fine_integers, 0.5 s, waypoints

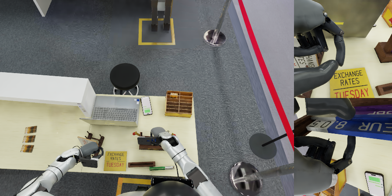R 438 31 129, -15 22 -96, 99 0 -16, 28, tips 68 94 118, 66 121 143, 46 91 76, 21 106 83, 1 113 79. L 293 325 206, -21 -58 -79, -91 42 -6, 0, tips 58 -117 75, 55 -127 120, 32 -104 59, 13 -114 66, -8 -116 61. Camera 71 36 1385, 47 3 -88, 6 -100 0
43787,3117,12942,-20459,-20180,-654,2785,6787,9358,11787,6581,12107,14277,4577,9056,7562,2072,10579,8316,106,11331,7876,29301,32511,20632,13584,-21756,5373,0,5804,-11688,7465,5487,-12738,12009,3189,-10364,5912,1293,-11374,6610,-834,-11558,6106

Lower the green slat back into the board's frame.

41194,2506,18657,-20240,-20291,-2378,3164,6780,9374,11765,6575,12090,14271,4577,9057,7562,2072,10579,8315,106,11331,7876,29291,32498,20644,13572,-21751,5357,0,5803,-11688,7495,5471,-12654,11963,3189,-10364,5912,1293,-11374,6610,-834,-11558,6106
